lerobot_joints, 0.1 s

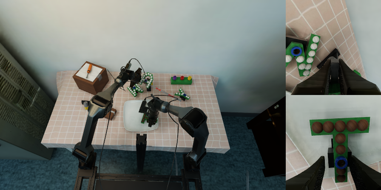R joints 43 106 -63 -2 52 -28, 240 -75 47, 0 -1 -100, 95 -30 1, 41. L joints -24 132 -116 -6 43 -82, 531 21 110, 47 -29 -84, 71 -44 55, 12. Camera -190 -1 1019, 54 -1 -84, 1 -100 2
{"right_j1.pos": 43.1, "right_j2.pos": 106.0, "right_j3.pos": -63.3, "right_j4.pos": -1.7, "right_j5.pos": 51.5, "right_j6.pos": -28.4, "right_grip.pos": 42, "left_j1.pos": -24.5, "left_j2.pos": 131.6, "left_j3.pos": -116.1, "left_j4.pos": -6.3, "left_j5.pos": 43.2, "left_j6.pos": -82.5, "left_grip.pos": 12}

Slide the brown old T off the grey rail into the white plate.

{"right_j1.pos": 43.0, "right_j2.pos": 105.2, "right_j3.pos": -64.5, "right_j4.pos": -1.9, "right_j5.pos": 54.3, "right_j6.pos": -28.7, "right_grip.pos": 42, "left_j1.pos": -20.3, "left_j2.pos": 129.5, "left_j3.pos": -119.2, "left_j4.pos": -8.3, "left_j5.pos": 45.4, "left_j6.pos": -81.1, "left_grip.pos": 0}
